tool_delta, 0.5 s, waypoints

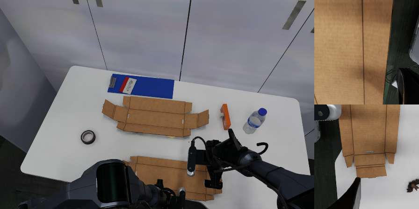R 183 781 224, 1 99 11, 12 -11 99, 100. L 3 936 137, -3 99 14, -11 14 -98, 0. Camera 958, 0 85 52, 100 0 0

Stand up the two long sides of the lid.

R500500500500500500500 L507422515501503499500
